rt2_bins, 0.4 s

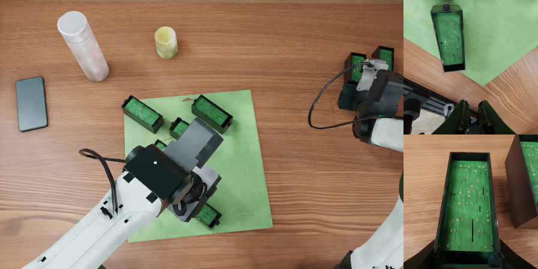R 483 -364 26, 77 -15 -62, -19 -98 0, 40. L 177 40 160, 1 -31 -95, 75 -62 22, 5. Camera 45 49 863, 35 -1 -94, -2 -100 1

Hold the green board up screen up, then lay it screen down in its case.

0 125 138 159 110 105 148 176 134 123 144 127 99 125 244
